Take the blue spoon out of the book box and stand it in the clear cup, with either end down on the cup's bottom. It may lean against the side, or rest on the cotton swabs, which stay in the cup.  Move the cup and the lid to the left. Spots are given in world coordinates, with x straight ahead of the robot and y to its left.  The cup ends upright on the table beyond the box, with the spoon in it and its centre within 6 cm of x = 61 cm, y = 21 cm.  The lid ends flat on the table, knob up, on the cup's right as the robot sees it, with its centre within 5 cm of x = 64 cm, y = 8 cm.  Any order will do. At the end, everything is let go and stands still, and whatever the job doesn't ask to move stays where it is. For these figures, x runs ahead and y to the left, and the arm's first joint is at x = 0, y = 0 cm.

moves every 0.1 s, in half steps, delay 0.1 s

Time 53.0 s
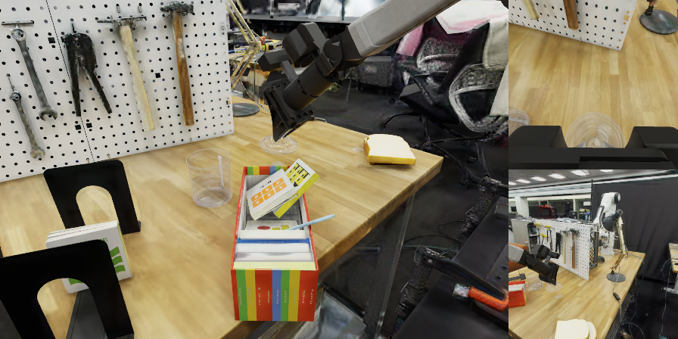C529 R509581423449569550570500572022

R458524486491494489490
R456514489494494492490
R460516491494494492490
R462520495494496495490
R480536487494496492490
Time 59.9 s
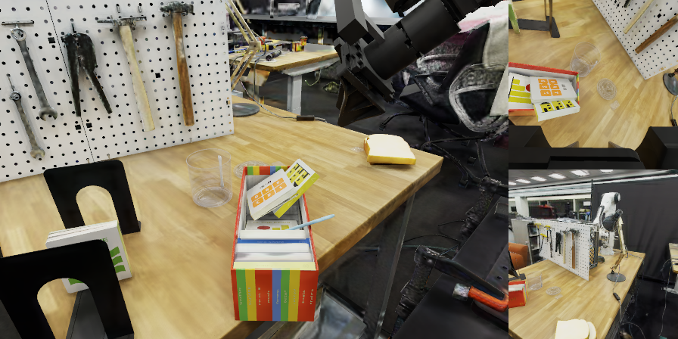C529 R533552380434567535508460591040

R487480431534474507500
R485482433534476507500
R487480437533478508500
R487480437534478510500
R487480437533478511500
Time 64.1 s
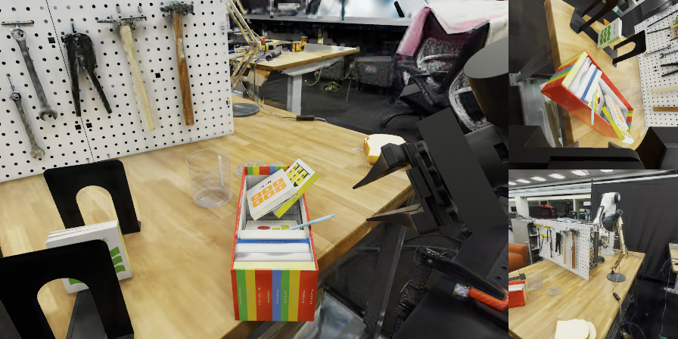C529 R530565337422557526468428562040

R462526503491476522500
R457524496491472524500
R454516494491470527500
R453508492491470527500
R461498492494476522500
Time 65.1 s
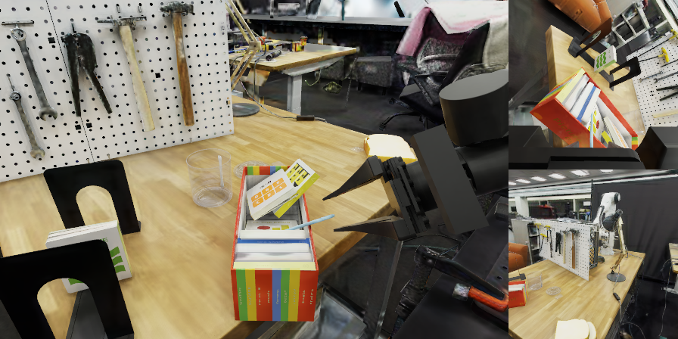C529 R520570338409540507472426561040

R489516498496488504500
R487516499496488504500
R484514499495486506500
R487514499496488504500
R489510498497492503500
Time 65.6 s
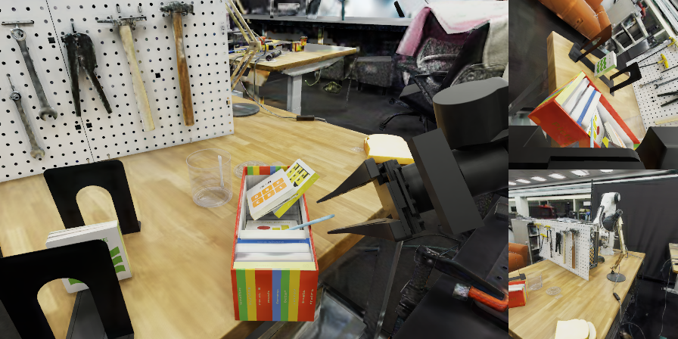C529 R518572338407538502471426561040

R488502495499492504500
R491504498497494503500
R493508499
R494512497
R496510499
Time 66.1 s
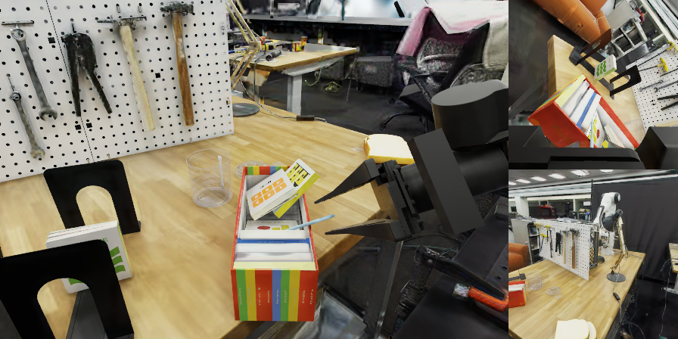C529 R517572338407536499471426561040

R494500500
R493494502
R493494505
R494494503
R496496502
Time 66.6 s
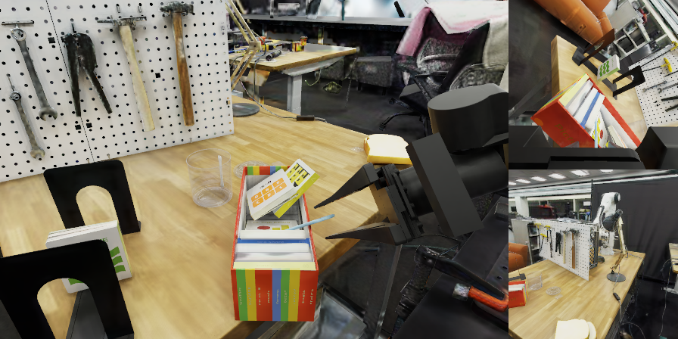C529 R517573338407536498470427562040

hold
hold
hold
R500500500501500499460
R500500500501500499460
R501502501501502499474
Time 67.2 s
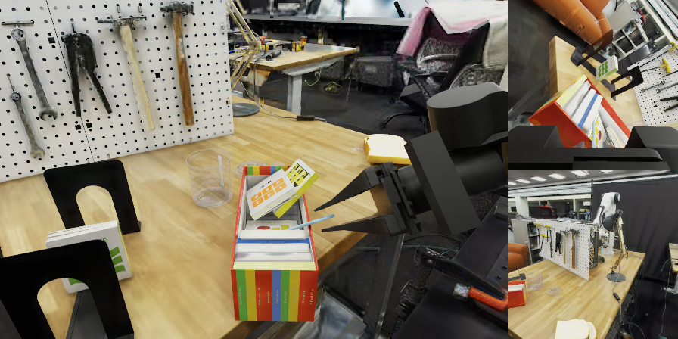C529 R517572338407536498471427561015

hold
R503502503
R503502503
R503502503
R504480504500502506498
R506458508502502513498
R508426510503500524498
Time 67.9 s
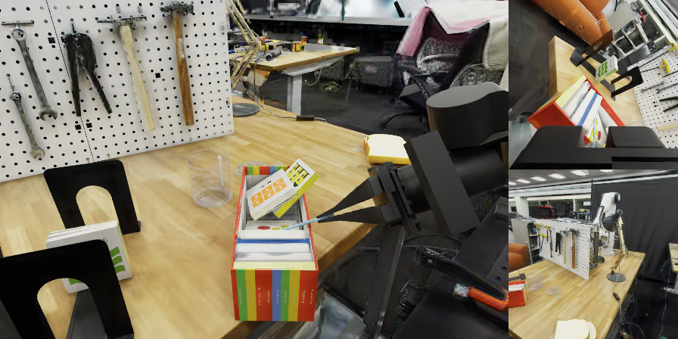C529 R516572338406535498471426561002

R510400509503500532498
R516390509502498537498
R514384502502496540498
R511390502497498536498
R507396507492500533498
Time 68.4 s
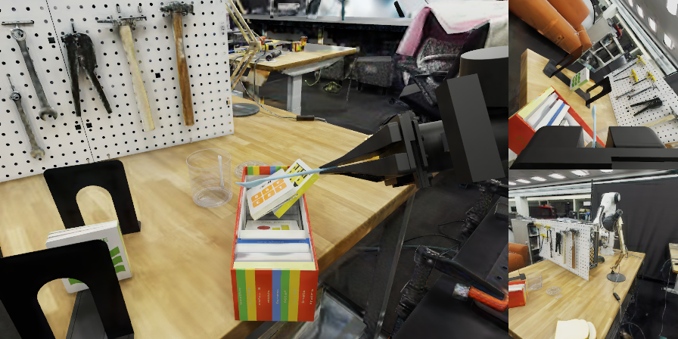C529 R517552342401516502488420559002

R498424517483508519498
R487448526475514507498
R471470535464520495498
R468488544460526485498
R470506551454530477498
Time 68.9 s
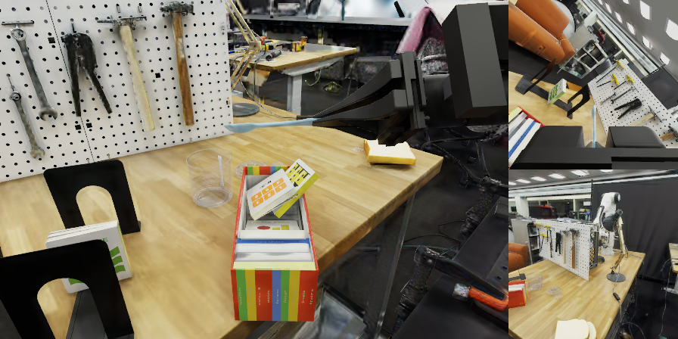C529 R513538347400506507500425566002

R476518554452534473498
R479530553449534470498
R479542553448536469498
R480554552446536464498
R483556552446536464498
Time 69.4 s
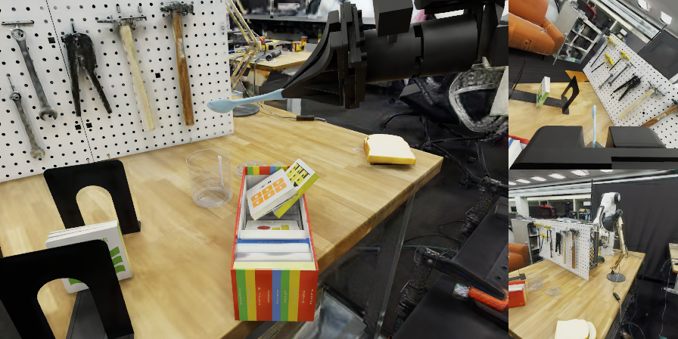C529 R505533358404518522508442581002

R484552550447536466498
R484548550449536467498
R484550548448536469498
R485550546448536469498
R485554546446536467498
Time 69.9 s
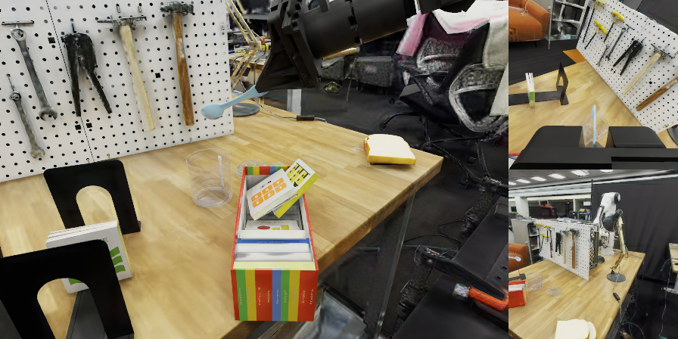C529 R497535369414538533519463591002

R485554546446536467498
R487556545449534467498
R493560537450532468498
R504558522459526471498
R508558515463522475498
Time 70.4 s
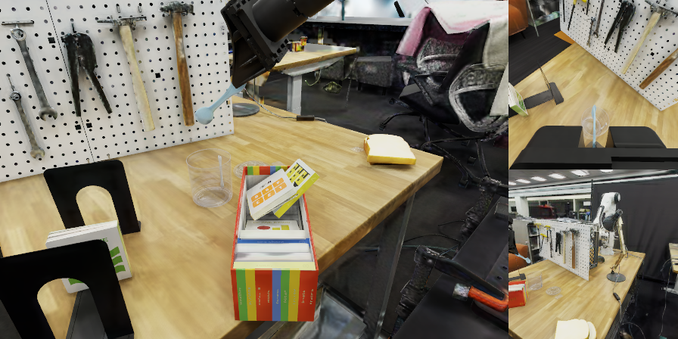C529 R489537380426557536533483593002

R510552509468520476498
R503546511472518480498
R503540511475516483498
R506538508477516484498
R510536504481512485498
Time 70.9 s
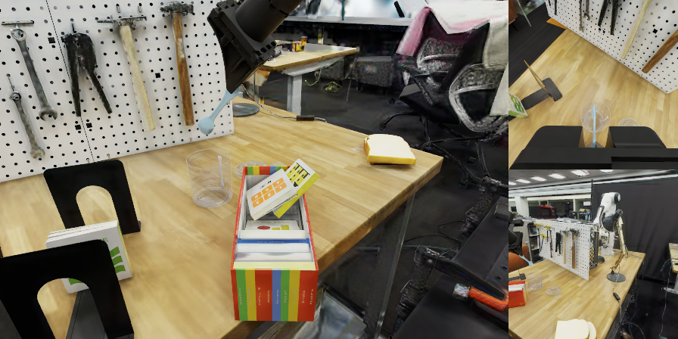C529 R487540384435568534540493591002

R510536504482512487498
R507536504482510487498
R502534510483512490498
R503534508484510491498
R510534501487508491498
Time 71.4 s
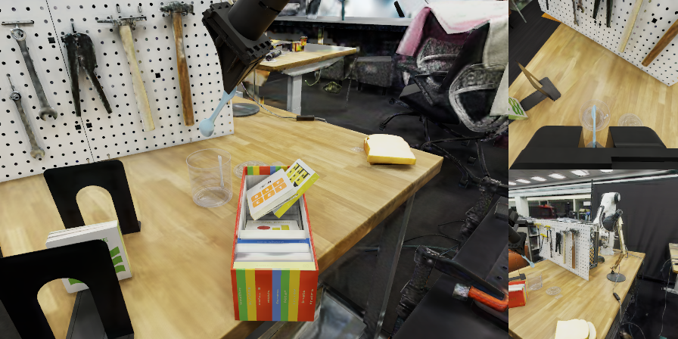C529 R486541386439572533544497590002

R510532495488506492498
R507528493490504493498
R504526496491504495498
R501524496493504496498
R500522497493502496498
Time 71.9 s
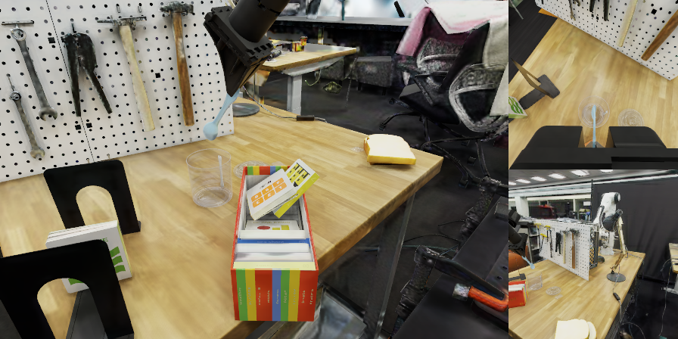C529 R487543386442574532546498589002

R501516499
R500506500
hold
R499494501
R499494501
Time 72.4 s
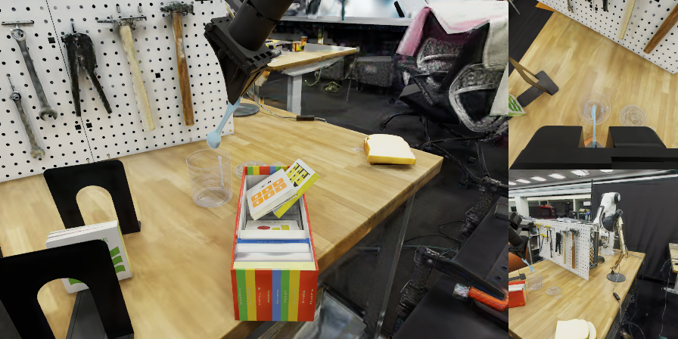C529 R488546386444577531548499588002

R499494499
R499496499
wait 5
R494514503
R492530506501500499498
R485554511500500497498
R479578514498500496498
R477596517498500493498
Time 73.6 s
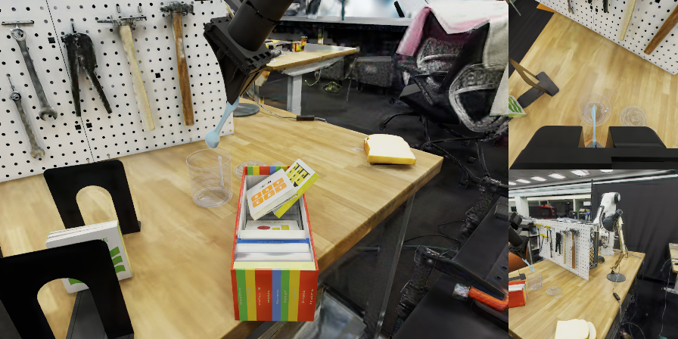C529 R487547386443577531547500588002

R477600517497500492498
R477586517
R475564518501500499498
R475532518
R473520518505500507498
